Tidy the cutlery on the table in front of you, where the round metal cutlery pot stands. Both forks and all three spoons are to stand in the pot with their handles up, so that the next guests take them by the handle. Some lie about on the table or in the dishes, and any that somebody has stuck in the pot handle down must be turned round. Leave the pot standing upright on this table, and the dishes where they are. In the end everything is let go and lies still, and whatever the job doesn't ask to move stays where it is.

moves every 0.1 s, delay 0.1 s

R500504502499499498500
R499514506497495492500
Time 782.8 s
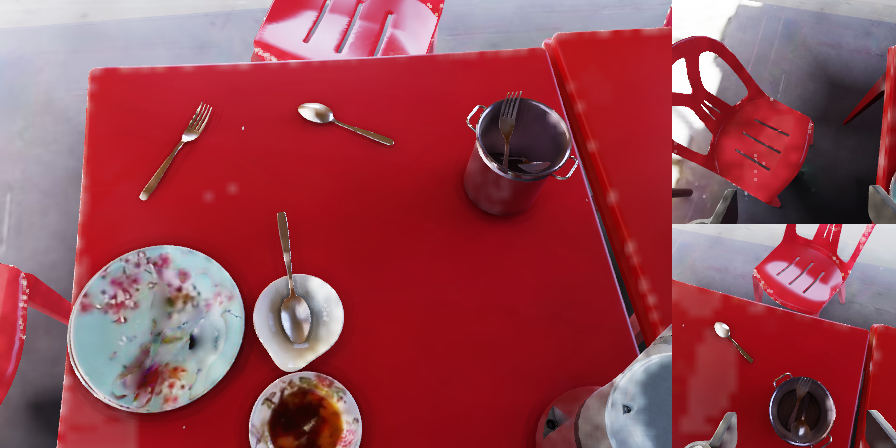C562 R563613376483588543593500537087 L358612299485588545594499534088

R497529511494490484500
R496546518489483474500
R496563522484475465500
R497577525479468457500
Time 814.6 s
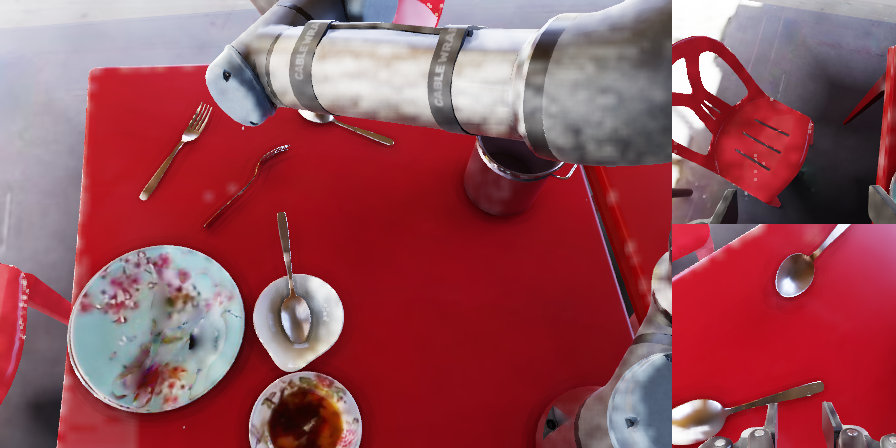C562 R509699398538592503581469451034 L358612299485588545594499534088

R438485396482461524500
R443483390482458525500
R447481385482456526500
R455481391484458525500
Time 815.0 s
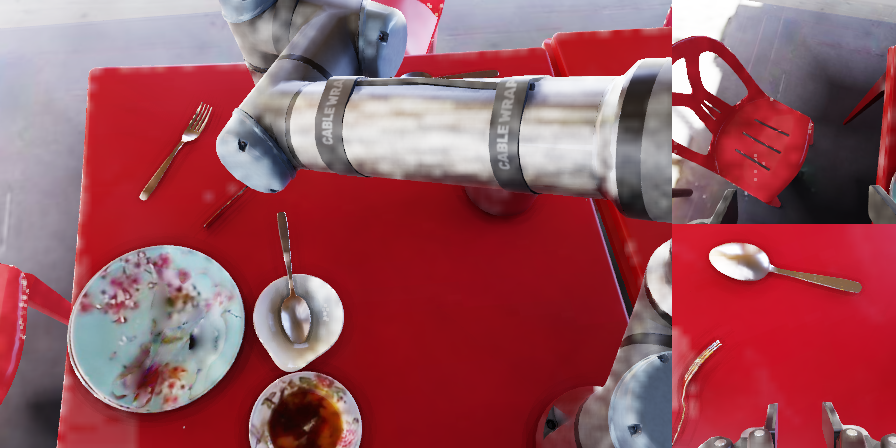C562 R494695373517598498597482485034 L358612299485588545594499534088

R467485412488466520500
R480489440492477514500
R489494464495486508500
R495497481498493504500
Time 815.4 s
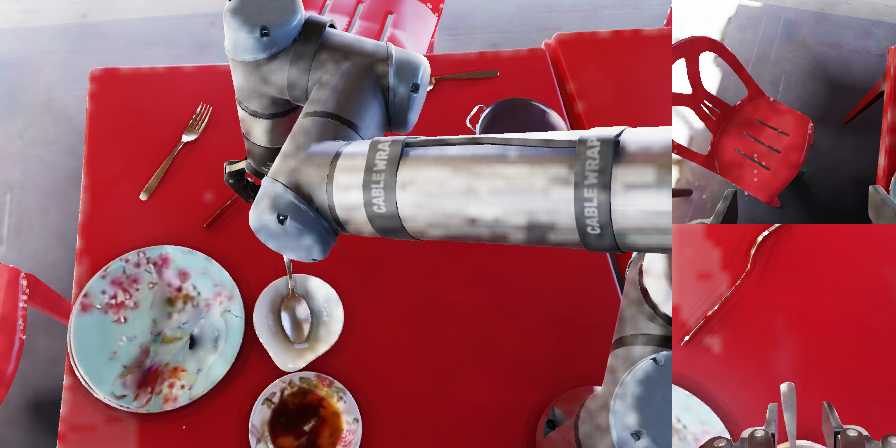C562 R486692353503600491599498512034 L358612299485588545594499534088

R497499491499497502500
R499499496
hold
hold
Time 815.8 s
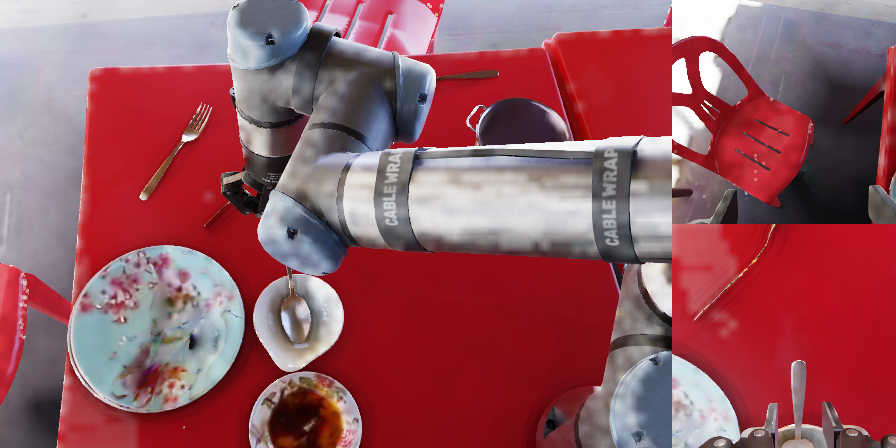C562 R486692351501600490599500515034 L358612299485588545594499534088

hold
hold
hold
R500507501500500500489
R501513500500499500489
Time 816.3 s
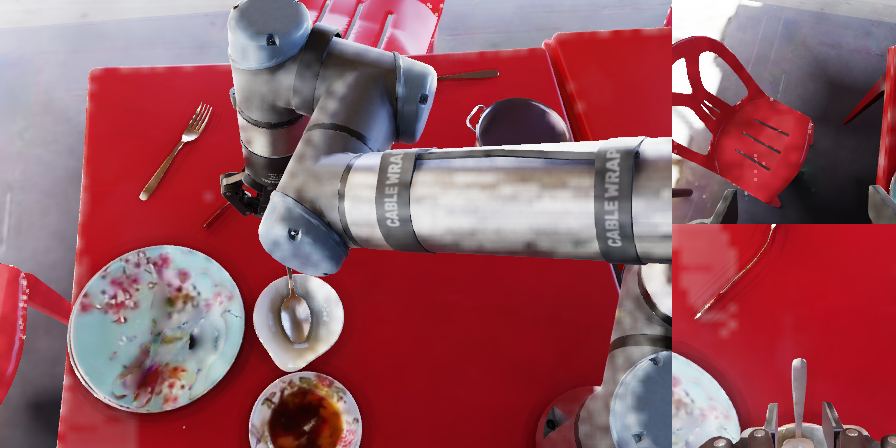C562 R486691351501600490599500515034 L358612299485588545594499534088

R501518500500499500489
R502523499
R502524499
R502525499
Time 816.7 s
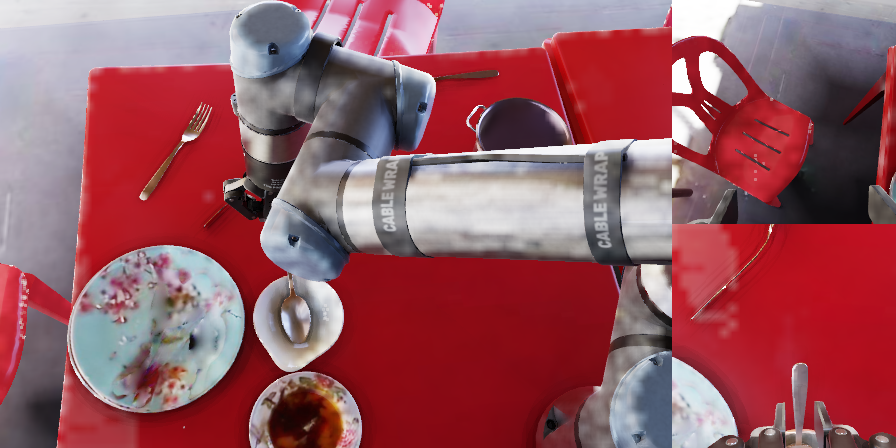C562 R486696351501600491599500515023 L358612299485588545594499534088

R502522499
R501520499
R501518500
R500515500
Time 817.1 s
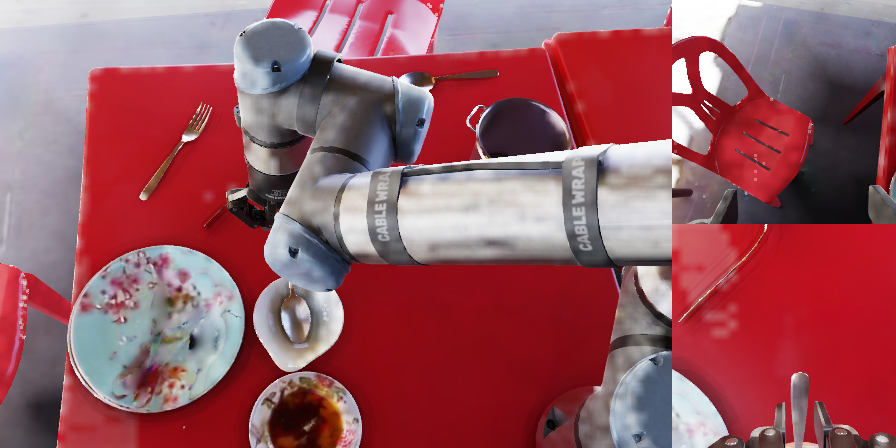C562 R486701350501600491599500516023 L358612299485588545594499534088

R500512500
R500508500500500500476
R500505500500500500476
R501503500500500499476
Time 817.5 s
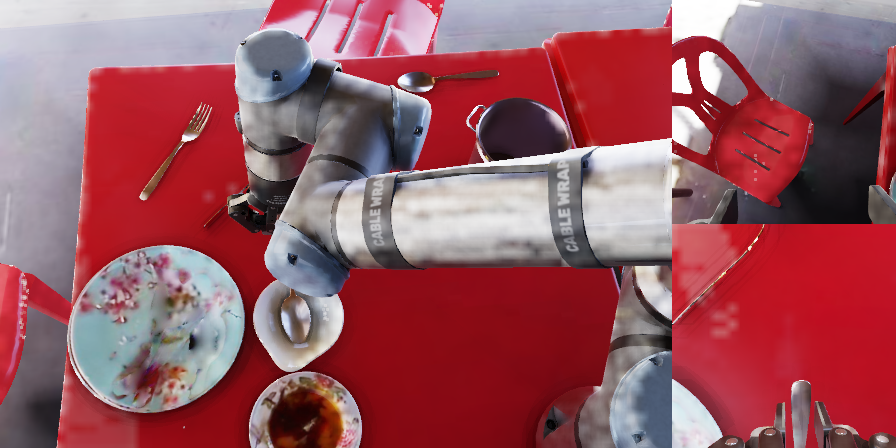C562 R486703350501600491599500516023 L358612299485588545594499534088

R501502500
R501502500500500499488
R501501500500500499488
R500501500500500500488
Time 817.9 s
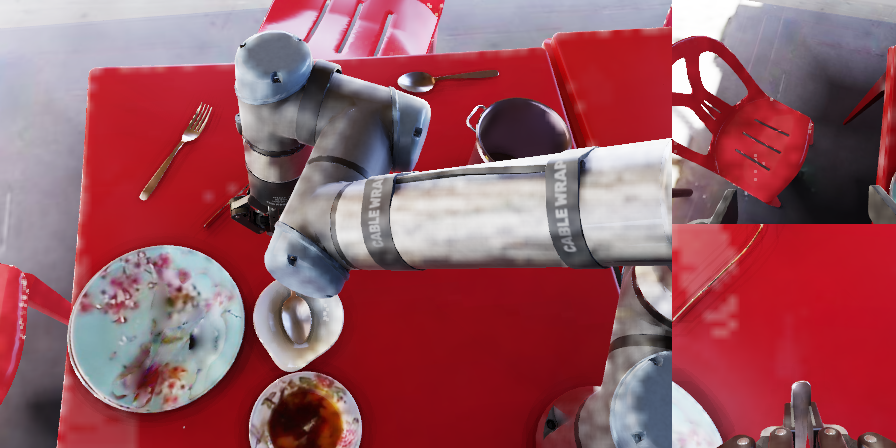C562 R486703350502600491599500516012 L358612299485588545594499534088

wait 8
R500493500
R500487500
R500481501
R499477501
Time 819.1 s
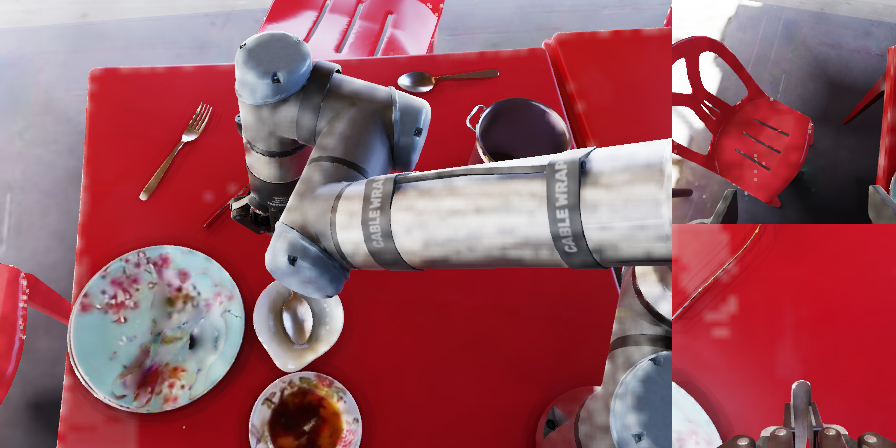C562 R487702350502600490599500516012 L358612299485588545594499534088

R499477501
R499477501
R499476501
R499475501
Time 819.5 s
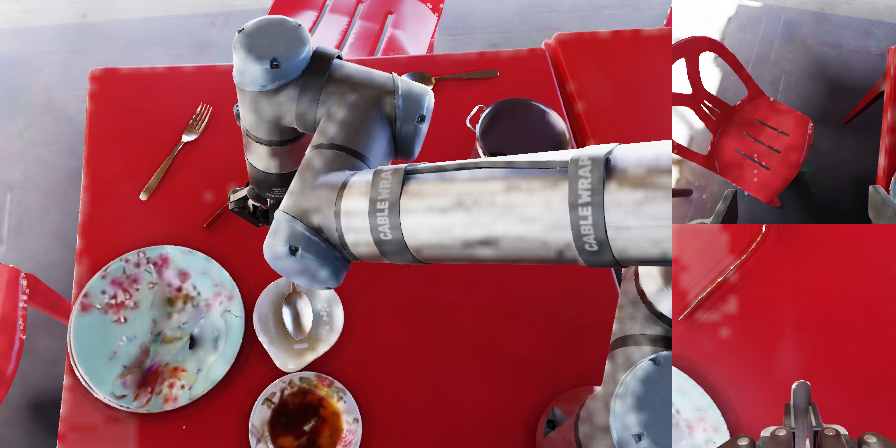C562 R487697350502600490599500516012 L358612299485588545594499534088

R499474501
R499476501
R499482501
R499488501
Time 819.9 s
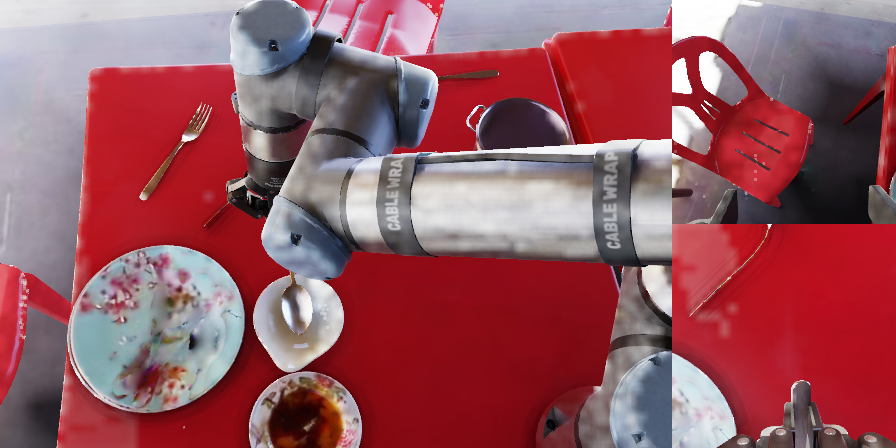C562 R486692350502600490599500516012 L358612299485588545594499534088

R499493501
R499496501
R499497501
hold
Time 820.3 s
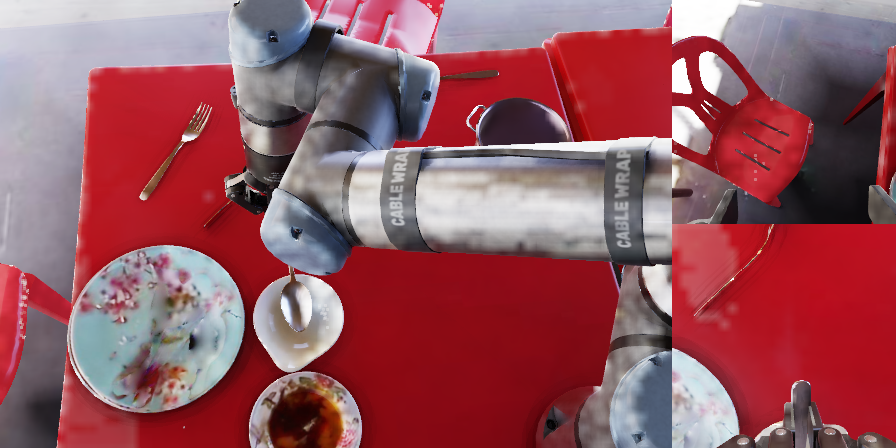C562 R486690350502600490599500516012 L358612299485588545594499534088

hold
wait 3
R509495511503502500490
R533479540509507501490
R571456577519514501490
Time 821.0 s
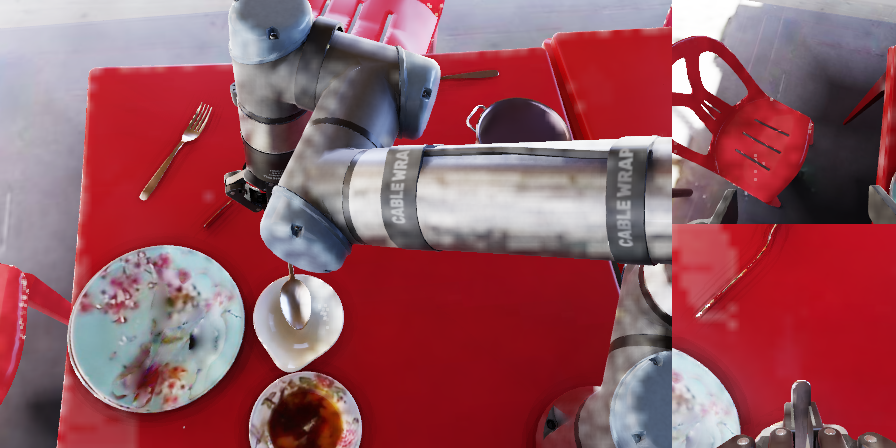C562 R487689352501600492599500515012 L358612299485588545594499534088

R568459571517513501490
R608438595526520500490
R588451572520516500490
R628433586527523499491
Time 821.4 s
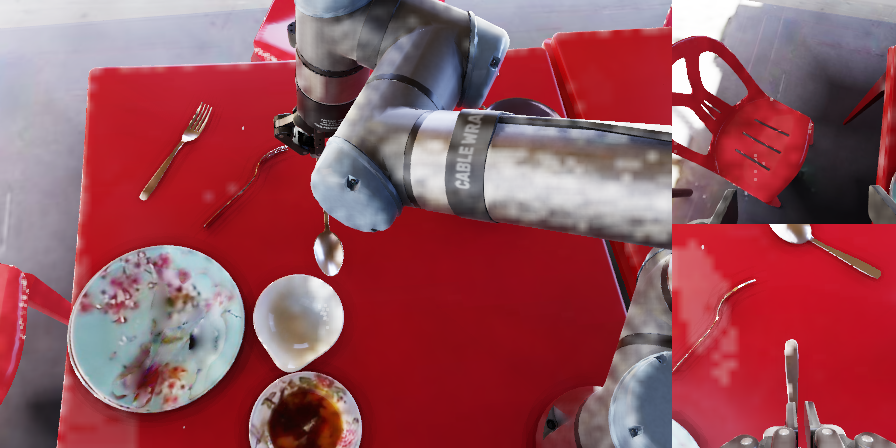C562 R506677372500600509600500502004 L358612299485588545594499534088

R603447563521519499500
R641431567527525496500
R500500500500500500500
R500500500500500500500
